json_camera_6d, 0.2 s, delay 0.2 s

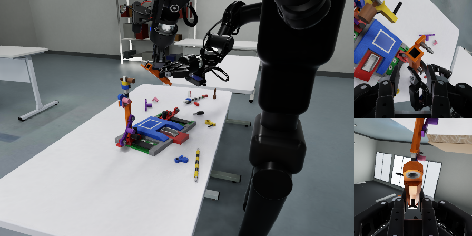R -61 -162 935, -77 36 -54, 64 45 -62, 22. L -72 -188 860, -23 43 87, -5 -90 43, 42. Camera 470, 0 -92 -40
{"right": {"position": [-0.061, -0.162, 0.935], "rotation": [-0.024, 0.818, 0.575, 0.643, 0.452, -0.618], "gripper": 0.022}, "left": {"position": [-0.072, -0.188, 0.860], "rotation": [-0.971, -0.058, -0.232, -0.051, -0.899, 0.435], "gripper": 0.042}}

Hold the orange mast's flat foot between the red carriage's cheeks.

{"right": {"position": [-0.061, -0.162, 0.935], "rotation": [-0.024, 0.818, 0.574, 0.643, 0.453, -0.618], "gripper": 0.000}, "left": {"position": [-0.071, -0.190, 0.864], "rotation": [-0.971, -0.055, -0.232, -0.050, -0.903, 0.426], "gripper": 0.041}}
